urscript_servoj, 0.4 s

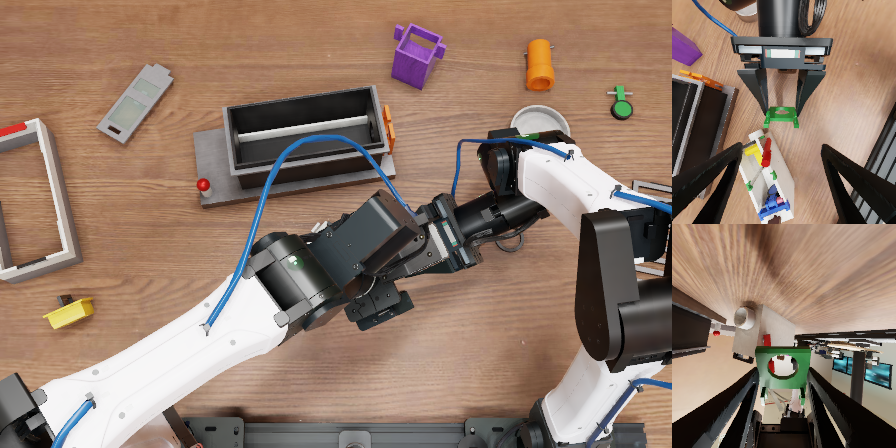R joints 9 111 65 -66 -60 56, 246 -68 91, -31 83 -47, -90 -41 -13, 49. L joints -53 82 64 -44 -1 15, 215 -26 161, 29 -37 -88, -90 -41 -13, 81. Camera 28 35 895, 31 -1 -95, 0 -100 1
servoj([0.1507, 1.9398, 1.1266, -1.1435, -1.0530, 0.9840]) # right
rq_move(122) # right
servoj([-0.9232, 1.4270, 1.1110, -0.7631, -0.0111, 0.2622]) # left
rq_move(35) # left

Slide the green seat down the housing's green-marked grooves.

servoj([0.1498, 1.9398, 1.1293, -1.1446, -1.0530, 0.9840]) # right
rq_move(241) # right
servoj([-0.9159, 1.4490, 1.0770, -0.6887, -0.0074, 0.2678]) # left
rq_move(34) # left
